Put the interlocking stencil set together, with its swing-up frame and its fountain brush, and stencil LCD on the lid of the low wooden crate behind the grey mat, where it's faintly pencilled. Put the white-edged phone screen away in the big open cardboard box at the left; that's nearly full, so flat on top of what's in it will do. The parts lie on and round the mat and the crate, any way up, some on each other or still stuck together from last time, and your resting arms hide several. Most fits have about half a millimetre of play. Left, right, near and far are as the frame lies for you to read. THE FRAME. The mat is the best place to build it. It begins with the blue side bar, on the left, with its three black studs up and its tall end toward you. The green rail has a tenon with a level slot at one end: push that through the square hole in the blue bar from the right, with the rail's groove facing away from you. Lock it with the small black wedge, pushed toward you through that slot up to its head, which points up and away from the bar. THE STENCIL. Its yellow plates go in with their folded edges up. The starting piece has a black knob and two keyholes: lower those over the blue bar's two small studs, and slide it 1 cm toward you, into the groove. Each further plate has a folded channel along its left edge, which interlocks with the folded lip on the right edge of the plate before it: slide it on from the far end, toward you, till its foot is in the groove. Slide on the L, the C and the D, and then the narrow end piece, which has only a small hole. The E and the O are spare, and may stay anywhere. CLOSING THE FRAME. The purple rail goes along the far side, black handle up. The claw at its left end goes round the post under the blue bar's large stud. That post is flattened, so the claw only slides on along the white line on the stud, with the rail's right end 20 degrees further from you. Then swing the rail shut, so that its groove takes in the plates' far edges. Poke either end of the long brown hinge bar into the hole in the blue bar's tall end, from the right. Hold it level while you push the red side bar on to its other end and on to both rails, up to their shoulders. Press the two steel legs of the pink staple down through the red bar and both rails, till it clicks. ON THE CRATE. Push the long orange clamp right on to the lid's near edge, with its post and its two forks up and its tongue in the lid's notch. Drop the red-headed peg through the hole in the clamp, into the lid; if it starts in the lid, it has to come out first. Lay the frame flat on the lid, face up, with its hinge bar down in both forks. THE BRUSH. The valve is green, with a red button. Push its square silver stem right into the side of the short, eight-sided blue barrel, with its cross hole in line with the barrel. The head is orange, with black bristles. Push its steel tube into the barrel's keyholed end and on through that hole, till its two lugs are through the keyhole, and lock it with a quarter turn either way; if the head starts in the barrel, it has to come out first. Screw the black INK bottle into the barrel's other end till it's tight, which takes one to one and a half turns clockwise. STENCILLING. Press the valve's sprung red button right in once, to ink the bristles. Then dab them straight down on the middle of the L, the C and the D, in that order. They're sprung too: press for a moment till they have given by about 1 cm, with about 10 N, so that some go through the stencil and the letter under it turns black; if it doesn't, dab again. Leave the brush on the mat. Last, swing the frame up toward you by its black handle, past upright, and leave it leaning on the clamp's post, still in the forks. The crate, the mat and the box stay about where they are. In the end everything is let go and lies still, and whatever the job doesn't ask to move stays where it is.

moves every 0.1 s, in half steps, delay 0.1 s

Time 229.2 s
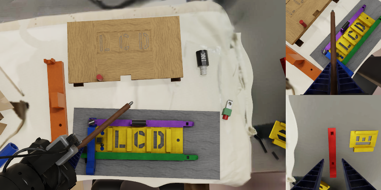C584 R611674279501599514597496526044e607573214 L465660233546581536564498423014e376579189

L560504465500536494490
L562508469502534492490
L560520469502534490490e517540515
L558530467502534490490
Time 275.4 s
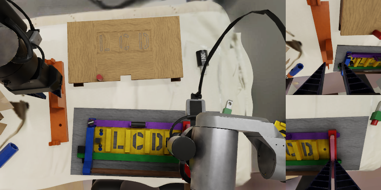C584 R531674233505600501600495496008e589592224 L443667264512597478599490509039e404577230

L496516504498498506500
Re502486506 L496514502498500508500
Re502486508 L494514502498500508500
L496512504498500506500
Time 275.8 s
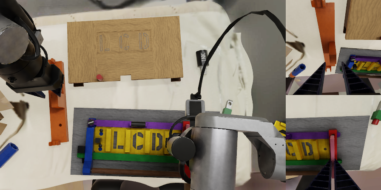C584 R531674233505600501600495496008e589591224 L442671265507597476599495509039e407580232

L494512504498500506500
L498506504
hold
hold
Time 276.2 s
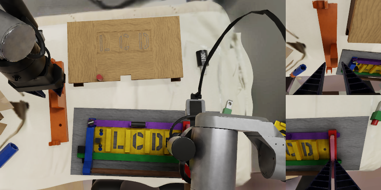C584 R531674233505600501600495497008e589591225 L441673265504597475599498510039e410581233

hold
hold
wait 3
R500506498498500500493
R502510496
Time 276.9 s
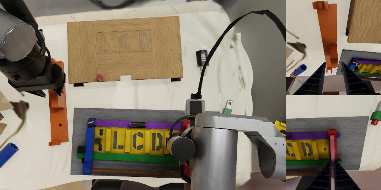C584 R531674233505600501600495496008e589591225 L441673265504597475600498510039e410581233

R500512496
R500514498
R500516498
R500516498
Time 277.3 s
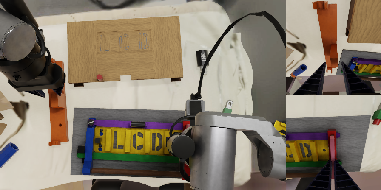C584 R531676233505600500600495496008e589592224 L441673265504597475600498510039e410581233

R500514500
R500514500
R502516498
R502516498
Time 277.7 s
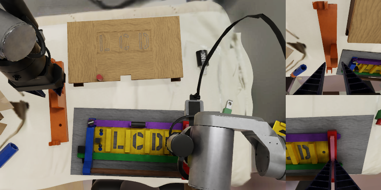C584 R531679233505600500600495496008e589593224 L441673265504597475600498510039e410581233

R500510498
R500500500
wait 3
R500502500500500500514
R500502500500500500512
R500500500500500500508
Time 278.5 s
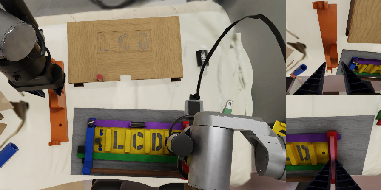C584 R531679233505600500600495496014e589593224 L441673265504597475600498510039e410581233

hold
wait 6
R496466500
R492430502500502502500
R473442525502518508510
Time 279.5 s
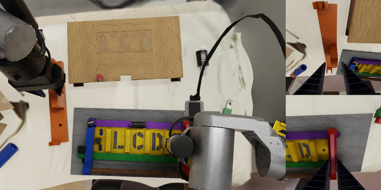C584 R531675232505600499600495496019e588592224 L441673265504597475600498510039e410581233

R458470540502532510510
R454488542499536512505
R454492544499536514500
R454494542497538512500
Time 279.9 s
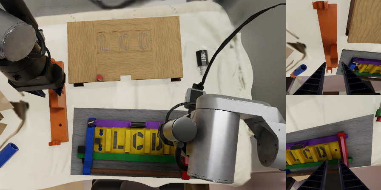C584 R522669239497600499597503475028e587590226 L441673265504597475600498510039e410581233

R454496542497538512500
R454496542497536512500
R456494542495536512500
R454494542493536514500
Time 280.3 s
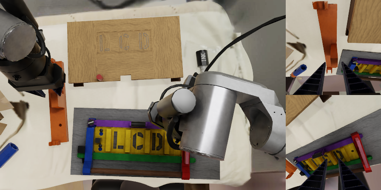C584 R513668247488599499586510450028e583593228 L441673265504597475600498510039e410581233

R454496544493536514500
R454496542491538512500
R454496540491538512500
R454494542491536512500
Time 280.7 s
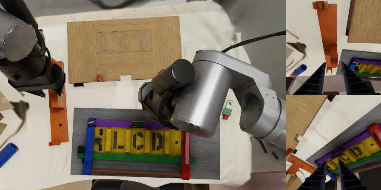C584 R503667255478598498569514429028e578595229 L441673265504597475600498510039e410581233

R456494542491534512500
R454494544489534514500
R454494544487536513500e464516502
R456494544487536511500
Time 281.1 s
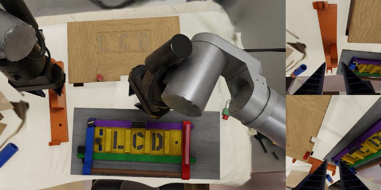C584 R493665264469595498547514413028e571597230 L441673265504597475600498510039e410581233

R456496540487534511500
R460496540487532511500
R466494534490526510500
R475496529492522506500
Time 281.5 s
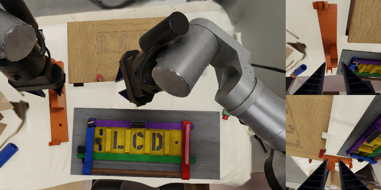C584 R484665271461592498525508404028e564599231 L441673265504597475600498510039e410581233

R483496515494512504500
R487498513496510504500
R487498515496512504500
R485498515494512504500
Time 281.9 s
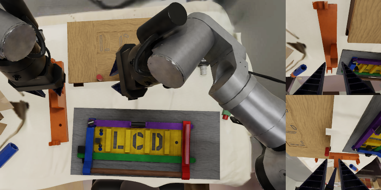C584 R480664275458590497515504401028e560599232 L441673265504597475600498510039e410581233

R487498513496510504500
R489496514496508504500
R489498512496508502500
R489498514496508502500
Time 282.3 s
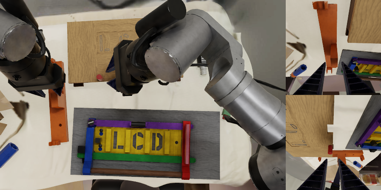C584 R477664277455589497509501400028e558599232 L441673265504597475600498510039e410581233

R492498510498506502500
R498498506
hold
hold
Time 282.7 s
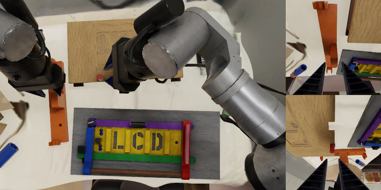C584 R476664278454589497506500400028e556599233 L441673265504597475600498510039e410581233

hold
R490516504 L502520494
R480528505500502500500 L503534488
R482528501 L503534486
R490524502 L500528490
R492522502 L500526492
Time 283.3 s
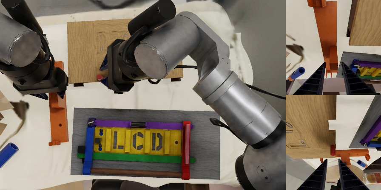C584 R473668278454589498505500400028e552599232 L442678264504597475600498509039e411583233

R492520500 L498524492
R494516500 L500518494
R496514500 L500516494
R496514502 L500516494
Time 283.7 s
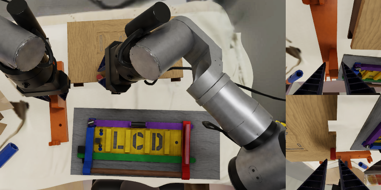C584 R471672278454589498505500400028e550600232 L442681263504597475600498509039e412585232

R498510502 L500512496
R498508500e502490506 L500510496
R496510500e500490506 L498512496
R502508502500500498472 L498510496498500500461
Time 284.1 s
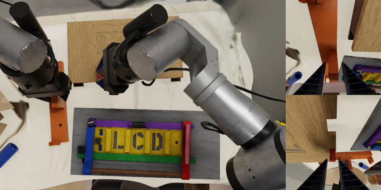C584 R470674278454589498505500400028e549600232 L442684262504597475600498509039e412586232

R502502502500502500472 L500506498498500500461
R500500500500500500487 L500502498500500500476
R500500500500500500488 L500502498500500498483
R500500500500500500488 L500502498500498498483
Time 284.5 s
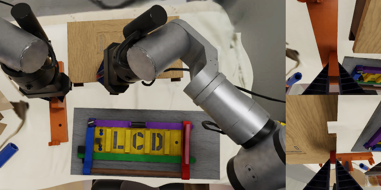C584 R470674278454589498505500400014e549599232 L442684262504597475600498509018e413587232

R500500500500500500488 L498502498500498500483
hold
hold
hold
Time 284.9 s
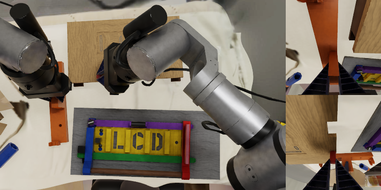C584 R470674278454589498505500400013e549599232 L442684262504597475600498509018e412586232

hold
R500488502 L500472498
R500476502 L500442498
R498478500 L502446504
R504460500 L506428506
R510436498 L504400502
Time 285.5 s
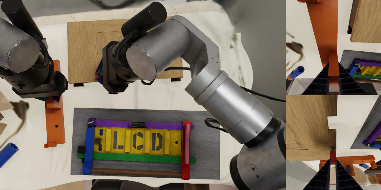C584 R470670278454589497504499400013e551598233 L441676261504596474600499510018e408582232

R536452500 L506426510
R558480495 L506474504
R576500494 L502498498
R546498494
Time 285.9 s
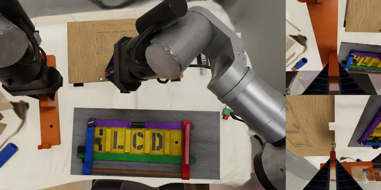C584 R479663278454589498504500400013e560596233 L442665262504597475600498509018e406576231

R548498494
R561496491
R576498496
R546498494
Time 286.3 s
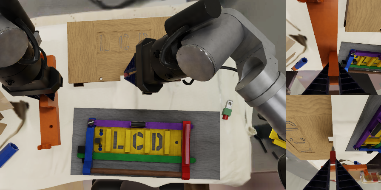C584 R491662277454589498504500400013e570597231 L442665262504597475600498509018e406576231

R548498496
R560498493
R576500496
R548498494
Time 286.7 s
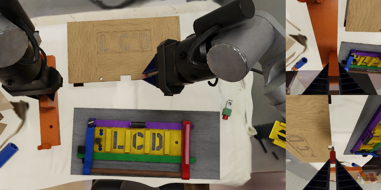C584 R502661276454589498505500400013e579596228 L442665262504597475600498509018e406576231

R548498494
R560498493
R578500494
R548498494
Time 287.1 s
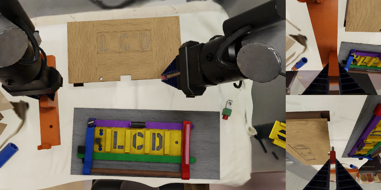C584 R516661275454589498505500400013e587595223 L442665262504597475600498509018e406576232

R548498494
R560496493
R574500496
R550500496
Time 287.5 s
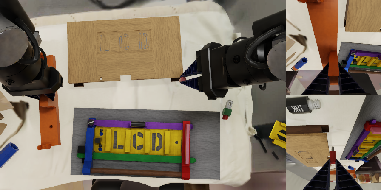C584 R526660275454589498505500400013e593593220 L442665262504597475600498509018e406576232

R544500496
R540500496
R540502498e511504484
R530500497
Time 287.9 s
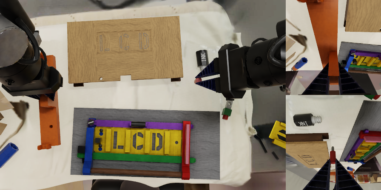C584 R535660274454589498505500400013e597592217 L442665262504597475600498509018e406576232

R524500497
R522500497
R520502497
R518500499
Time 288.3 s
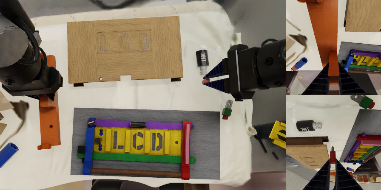C584 R540660274454589498505500400014e598592215 L442665262504597475600498509018e406576232

R518500497
R518500497
R512502499
R506502498
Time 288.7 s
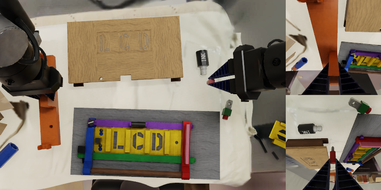C584 R542659273454589498505500400014e599592215 L442665262504597475600498509018e406576232

hold
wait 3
L506498500500504500490e504500502
L520496505502516498490e514500509
L537494512504532494490e527498517
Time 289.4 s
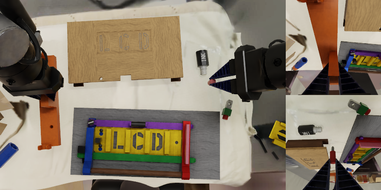C584 R543660273454589498505500400014e599592214 L443664262504597475600498507018e407576232

L553492515504546494490e543496524
L567490517506556494490e557494529
L577486520506566494490e567490529
L581482520506574494490e577486530
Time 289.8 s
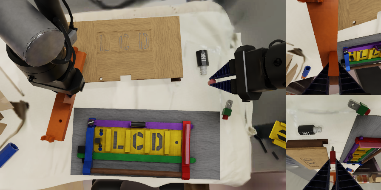C584 R543660273454589498505500400014e599592214 L455663265500597477595493470018e416575237

L585480516508576496490e581482526
L583478514508578500490e583480520
L582476512508580502490e587478514
L574476512506576504490e582478508
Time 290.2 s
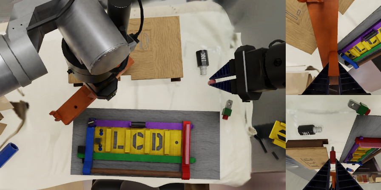C584 R543660273454589498505500400014e599592214 L473658268491598484563493422018e433572242

L566476509506570506490e576478504
L556478507506560508490e566480499
L544482504506550508490e554484497
L532488504504536506490e540488496
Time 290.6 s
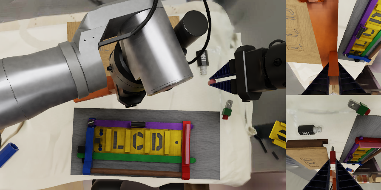C584 R543660273454589498505500400014e599592214 L487654269482598495519498402018e448568242

L518492503502522504490e524492497
L504496504502508502490e508496498
hold
hold
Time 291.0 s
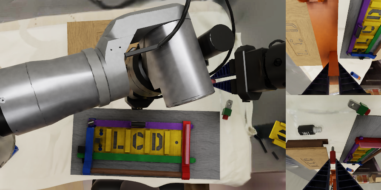C584 R543660273454589498505500400014e599592214 L490652269479598498505500400018e453566242

hold
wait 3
L500528500
L500548500
L498554496
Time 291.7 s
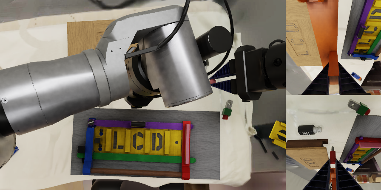C584 R543660273454589498505500400014e599592214 L490655270479598499505501400018e453567242

L498542498
L500526498
L500522498
L500522498
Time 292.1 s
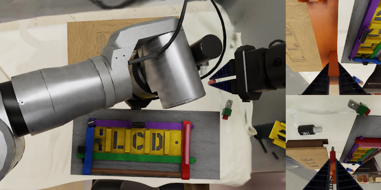C584 R543660273454589498505500400014e599592214 L490662270479598499505500400018e455572241

L500522496
L500518498
L500518498
L500518498
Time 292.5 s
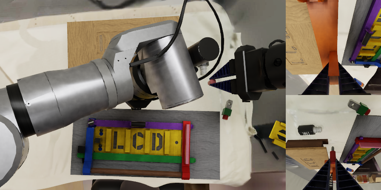C584 R543660273454589498505500400014e599592214 L490666270479598499505500400018e455574241

L500518498
L500514498
L500508498
L502504498
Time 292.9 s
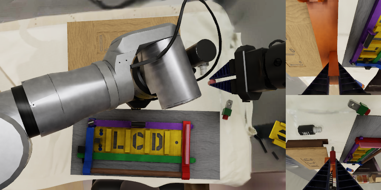C584 R543660273454589498505500400014e599592214 L490668270479598499505500400018e456576240

hold
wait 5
L498504502
L494510504
L494510504
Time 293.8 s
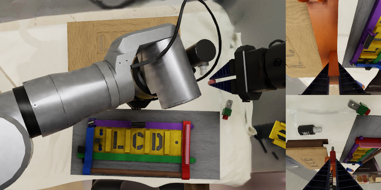C584 R543660273454589498505500400014e599592214 L490669270479598499505500400018e456576240

L496510504
L496510504
L496510504
L498508508
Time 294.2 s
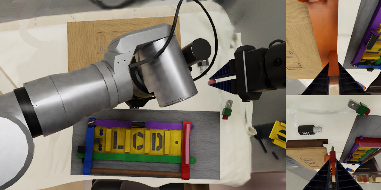C584 R543660273454589498505500400014e599592214 L489671271479598499505500400018e456577240

L500506510
L498504508
L498502510
L499500512
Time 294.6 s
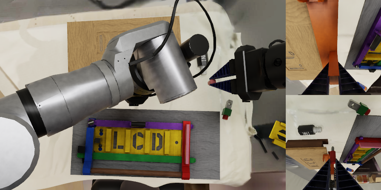C584 R543660273454589498505500400014e599592214 L489672272479598499505500400018e458578239

L500500510
L500500510
L499500514
L501498512
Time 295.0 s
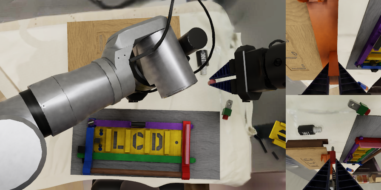C584 R543660273454589498505500400014e599592214 L488673275479598499505500400018e459579239

L499498512
L499498514
L499498512
L498498506
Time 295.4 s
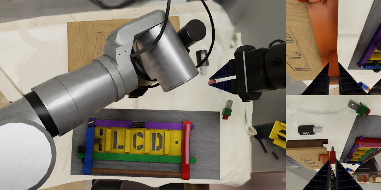C584 R543660273454589498505500400014e599592214 L489673277479598499505500400018e461580238

L498498504
hold
L500498504
L500498504
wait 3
L500498502500500500514
L500500502500500500512
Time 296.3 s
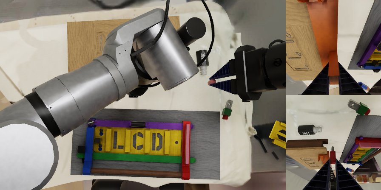C584 R543660273454589498505500400014e599592214 L489673277479598498505499400019e462580238

L500500502500500500509
L502502494
L502502494
L502502496
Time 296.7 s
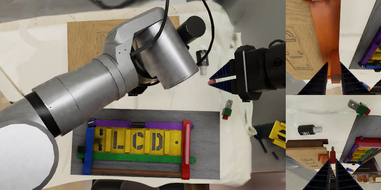C584 R543660273454589498505500400014e599592214 L488672278479598499505500400028e462580238

hold
hold
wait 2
R500460500 L506464498
R500420500 L514430501
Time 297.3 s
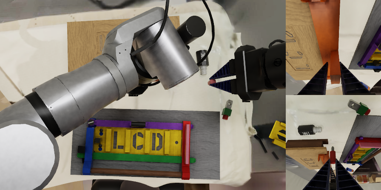C584 R543659273454589497505499400014e600591214 L489671277479598498505499400028e461579238

R500438508 L508424494506488498510
R498482504 L497442480510476496510
L484466467512472495506
L480482463512470493500
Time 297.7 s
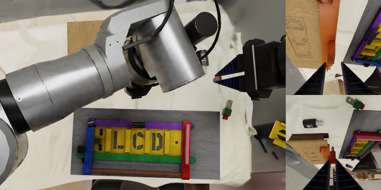C584 R543649273454589498505500400014e601587215 L489659275481598500519504402037e454571241

L476488463512470493500
L476488463512468493500
L476490461512468491500
L476494461510470490500
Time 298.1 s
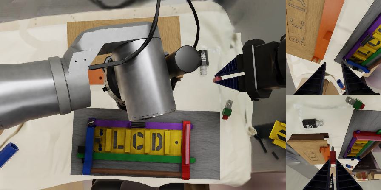C584 R543649273454589498505500400014e601587215 L484656267486599506544512411038e440566243

L476498461510468490500
L476498463510468490500
L474500461508468490500
L474500461509466488500
